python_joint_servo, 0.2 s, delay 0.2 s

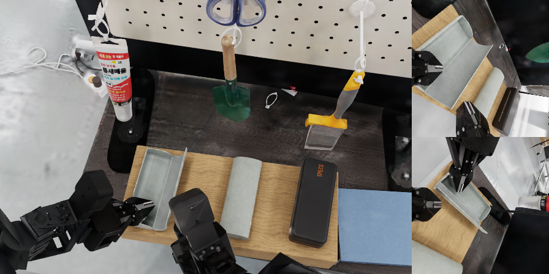R joints -21 -11 51 -92 -34 46 -17, 457 85 115, 58 46 -67, 63 -78 1, 0. L joints -23 46 -57 -81 39 7 -16, 484 169 83, 54 -61 -58, -75 -66 -1, 0. Camera 236 7 856, 47 9 -88, 18 -98 0
right.servo_j([-0.366, -0.200, 0.897, -1.601, -0.596, 0.801, -0.299])
right.gripper.move(0.000)
left.servo_j([-0.398, 0.801, -0.990, -1.415, 0.675, 0.127, -0.274])
left.gripper.move(0.000)

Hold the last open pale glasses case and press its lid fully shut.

right.servo_j([-0.366, -0.202, 0.902, -1.600, -0.609, 0.797, -0.305])
left.servo_j([-0.397, 0.802, -0.994, -1.415, 0.674, 0.139, -0.271])
